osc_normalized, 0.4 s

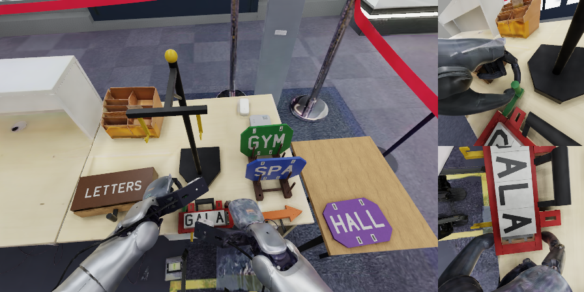R 387 -49 9, 6 25 -97, 100 -6 5, 52, tips 72 91 130, 65 163 132, 38 110 68, 21 117 74, -1 120 70. L 471 92 34, 11 -39 -91, -95 -31 2, 12, tips 54 -120 124, 42 -141 135, 17 -115 74, -1 -124 83, -22 -128 77. Camera 227 -36 638, 58 0 -82, -4 -100 -3

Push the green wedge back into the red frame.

[-0.003, 0.004, -0.001, 0.002, 0.003, 0.003, 0.86, 0.000, 0.000, 0.000, 0.000, 0.000, 0.000, 0.000, 0.000, 0.000, 0.000, 0.000, 0.000, 0.000, 0.000, 0.000, -0.024, 0.001, 0.004, 0.004, -0.013, -0.014, 1.00, 0.000, 0.000, 0.000, 0.000, 0.000, 0.000, 0.000, 0.000, 0.000, 0.000, 0.000, 0.000, 0.000, 0.000, 0.000]
